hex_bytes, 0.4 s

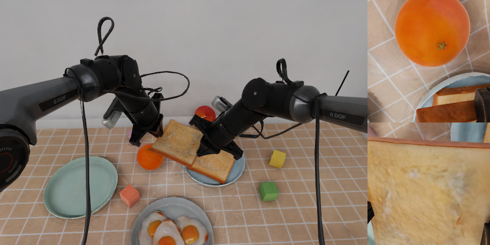R 46 441 373, -47 87 15, 80 49 -34, 0. L -66 428 420, 27 94 20, 34 -29 89, 0. Camera 544, 0 68 73, 100 -1 0

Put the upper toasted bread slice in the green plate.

65A61F8E981B8908AEFFF9FF6B87168387BC8C2FFF
